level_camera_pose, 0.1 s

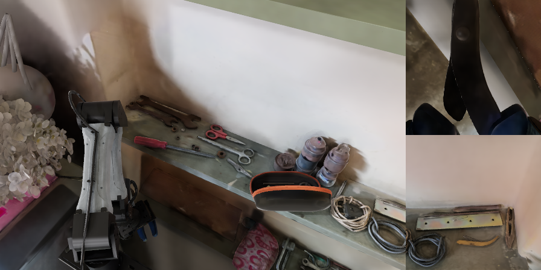R 506 387 172, 39 54 75, 88 2 -48, 98. L -190 930 475, 20 91 37, 84 -36 41, 68. Camera 1149, 0 74 68, 100 -1 0
R626597293539554575588502452098 L453733369520591537584464541068

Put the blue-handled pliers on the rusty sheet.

L458739373535580548584451521028
